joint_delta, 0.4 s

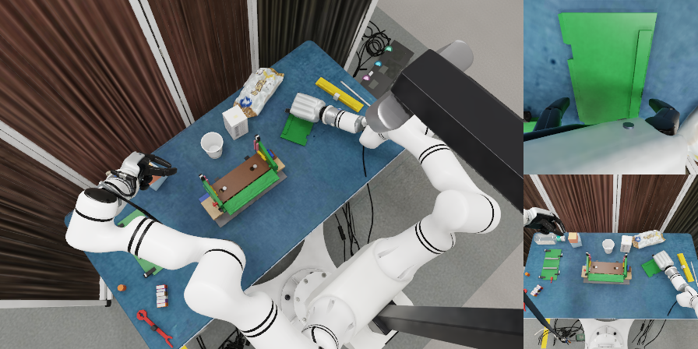R joints 55 -94 -17 -47 -58 47 -10, 537 -310 32, 13 -13 -98, 87 49 6, 97, tips -7 45 130, -8 157 136, -15 88 81, -33 87 76, -52 92 73. L joints -109 -61 85 -36 -69 -78 -357, 502 181 405, -35 -75 -56, 81 7 -59, 26, tips -7 74 137, -5 122 144, 6 89 89, 23 90 84, 42 97 82. Camera 139 207 1201, 26 -21 -94, -64 -77 0

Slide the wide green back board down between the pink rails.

R490473493553481491533506t500500500i500500500 L500500500500500500500507t500500500i500500500m500500500l500500500
